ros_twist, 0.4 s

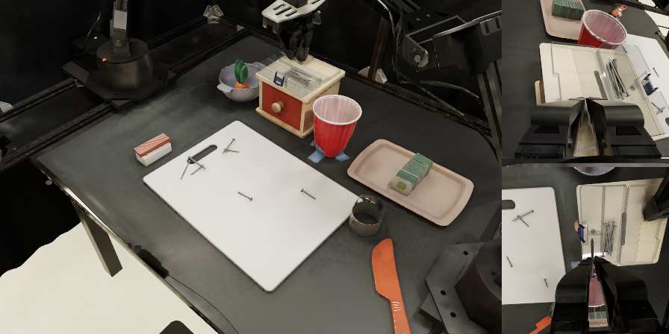R 144 59 188, 1 10 -100, 100 -5 1, 2. L 242 98 124, -42 -70 -58, -90 25 35, 0. Camera -473 -381 619, 52 47 -71, 67 -75 0

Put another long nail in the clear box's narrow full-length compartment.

right_twist: {linear: {x: 0.055, y: 0.000, z: -0.035}, angular: {x: 0.02, y: 0.02, z: -0.06}}
right_gripper: {position: 0.000}
left_twist: {linear: {x: -0.003, y: 0.000, z: 0.000}, angular: {x: 0.00, y: 0.00, z: 0.00}}
left_gripper: {position: 0.000}
